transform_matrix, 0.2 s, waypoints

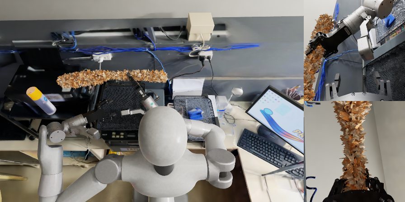R 394 161 630, 59 57 57, -65 -8 76, 31. L 271 253 536, 57 -80 -20, -44 -9 -90, 70. Camera -165 36 1277, 54 2 -84, 1 -100 -2
right matrix: -0.473 -0.650 0.595 0.394 0.819 -0.076 0.568 0.161 -0.324 0.756 0.569 0.630; gripper: 0.031
left matrix: -0.698 -0.437 0.567 0.271 -0.594 -0.089 -0.800 0.253 0.400 -0.895 -0.197 0.536; gripper: 0.070

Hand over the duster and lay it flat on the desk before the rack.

right matrix: -0.473 -0.650 0.595 0.394 0.819 -0.075 0.569 0.161 -0.326 0.756 0.568 0.630; gripper: 0.001
left matrix: -0.705 -0.394 0.589 0.269 -0.607 -0.093 -0.789 0.254 0.366 -0.914 -0.174 0.547
